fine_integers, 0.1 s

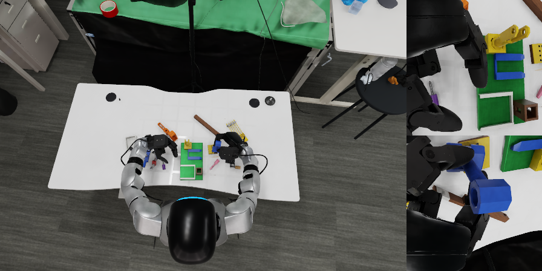R 328 -104 54, -16 60 -78, 87 46 18, 16, tips 5 75 131, 3 99 127, -42 45 65. L 270 115 90, -74 -39 -54, -64 64 41, 44, tips 12 -58 128, 11 -110 133, -36 -43 60. Camera -3 -33 1091, 36 0 -93, -2 -100 0
32841,-10415,5449,-12729,-22661,-6480,1579,482,7530,13121,314,9854,12699,-4240,4531,6456,26966,11498,8954,10295,-18786,-162,4376,1179,-5810,12790,1070,-11041,13339,-3630,-4272,6049

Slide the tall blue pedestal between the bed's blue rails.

30755,-7010,4019,-10917,-23376,-5938,0,482,7532,13117,308,9880,12708,-4240,4531,6455,26876,11832,8951,10464,-18021,-203,5022,1184,-5828,12789,1085,-10966,13327,-3630,-4272,6047
